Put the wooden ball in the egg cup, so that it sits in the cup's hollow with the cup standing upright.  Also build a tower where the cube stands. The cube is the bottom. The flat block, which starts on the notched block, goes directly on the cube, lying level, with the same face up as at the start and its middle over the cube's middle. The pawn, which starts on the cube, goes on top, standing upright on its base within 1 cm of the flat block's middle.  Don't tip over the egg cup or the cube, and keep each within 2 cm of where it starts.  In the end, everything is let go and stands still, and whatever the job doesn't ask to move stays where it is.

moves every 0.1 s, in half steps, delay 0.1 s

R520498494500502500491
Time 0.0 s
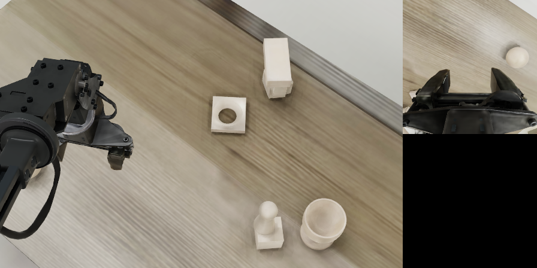C564 R470667322500600507402499520051

R537494487500502500491
R567492479498502498495
R582490471496504500500
R600486468496506500500
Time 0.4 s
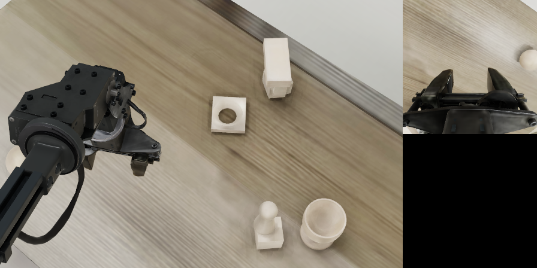C564 R479667319500600505402499519042

R610484465496506500500
R612484465496508500500
R610488465494508500500
R598492468494506500500
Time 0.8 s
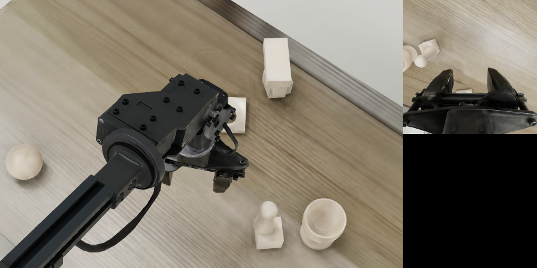C564 R497663314501600504402500520042

R586498469494506500500
R560516477
R541530485
R518532497
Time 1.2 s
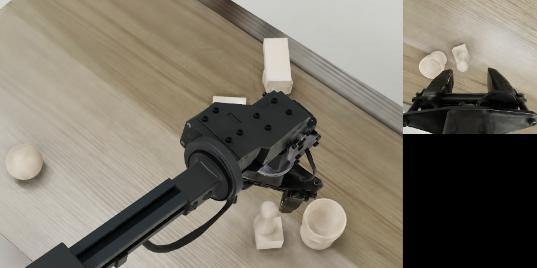C564 R514663308499600501403499524042

R502530502500498500500
R494518502
R492508501
R494504500
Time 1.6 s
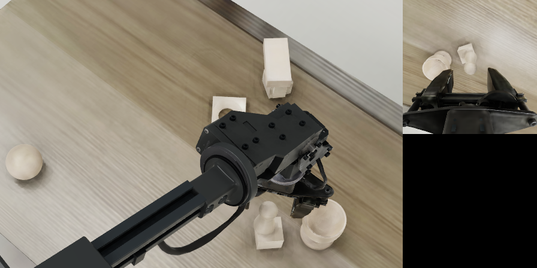C564 R517667309500600502403500525042

R494506498
R494506498
R496504498
R494504500
R494506500
R494504500
R494504500
R494504498
R494504498
R496504498
R494504500
R494504500
R494504500
R494504498
R494504498
R494504498
R494504500
R494504500
hold
R496502498
R496502498
hold
R498514500
R498526500
R498538498
R498544498
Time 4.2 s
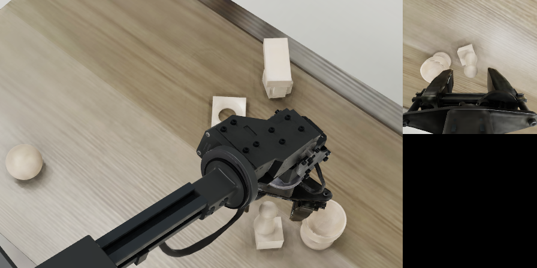C564 R517670309501600502403500525042

R496536498
R496530498
R498518498
R498510498
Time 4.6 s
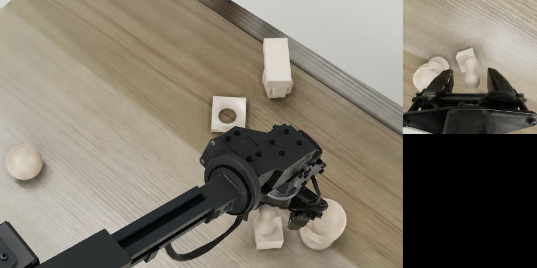C564 R517676308500600502403500525042

R498504500498498500468
R498504500498498500468
R496504502500498500482
R498502500500498500492
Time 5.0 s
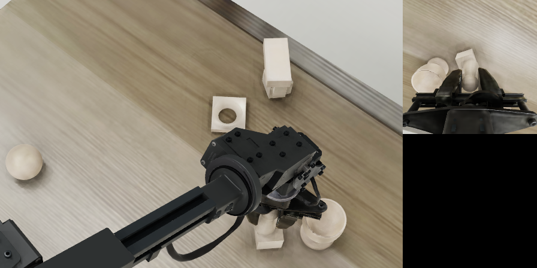C564 R517677308500600502403500525019

R498502500500498500492
R496502500500498500492
hold
R498504498
R498504498
hold
R496502500
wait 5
R498486500
R498470502
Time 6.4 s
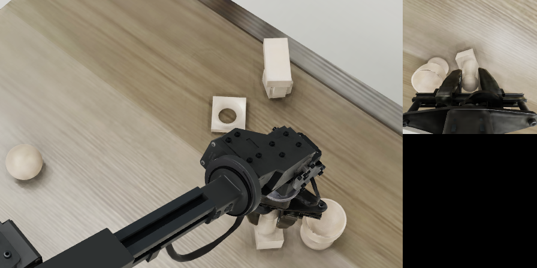C564 R517677308501600502403500524019

R494470523
R493476545500498498490
R495492569
R492510579
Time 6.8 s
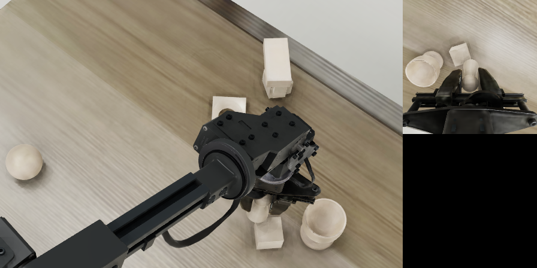C564 R515674313499600501403499522019

R493530567500498500490
R494536557
R501536536
R502534522
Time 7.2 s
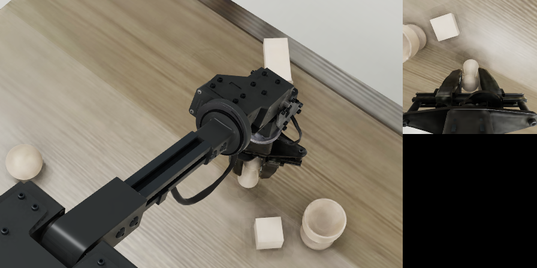C564 R513680324499600500402499521019

R507524509
R510514501
R508504501
R508500503
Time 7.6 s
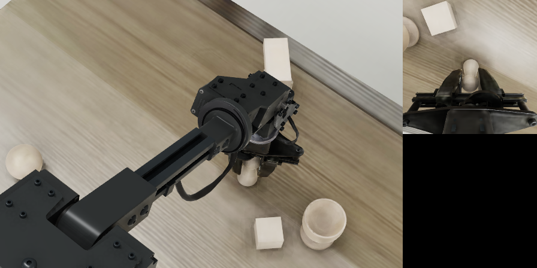C564 R513684326499600501402499520019

R506500504
R506500502
R506500504
R506500504
R506500504
R506500504
R506500502
R506500502
R506500502
R506500504
R506500504
R506500504
R506500502
R506500502
R506500504
R506500504
R506500504
R506500502
R504500504
R506500502
R506500502
R506500502
R504502504
R506500504500504500520
R506500504500502500520
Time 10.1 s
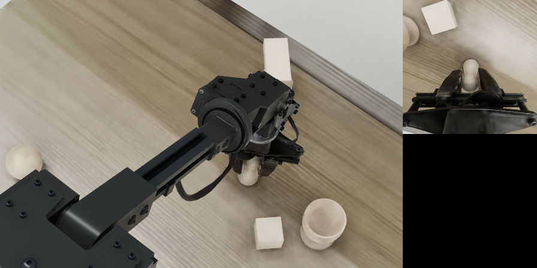C564 R514684326499600501402499520022

R506500502500502498513
R506498502
R506496504
R506494502
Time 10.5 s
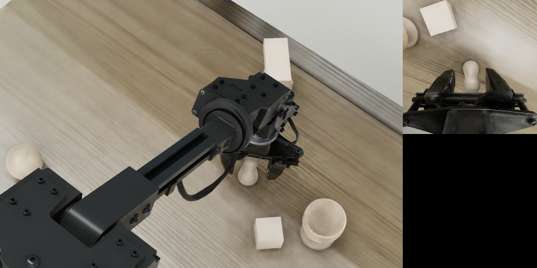C564 R513685326499600501402499520038

R506496502
R508478505502502498513
R509456507502502498513
R511444535508496497507
R515440565516490495500
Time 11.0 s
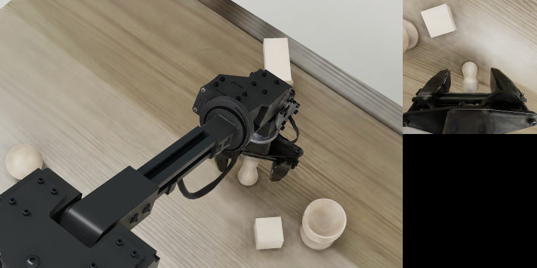C564 R514683326498600499402498520050

R520444595524480494500
R521452613530474496500
R518464605528478498500
R517474589522480500500
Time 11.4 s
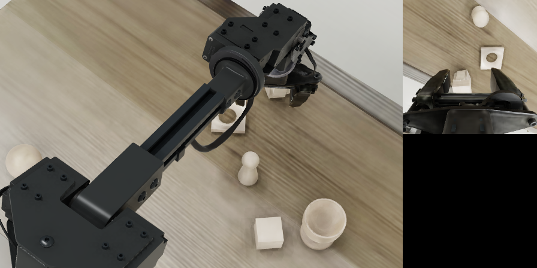C564 R518671345502599517400501506050

R513496569514486501500
R512518551508494499500
R508528523
R510528505502502502500
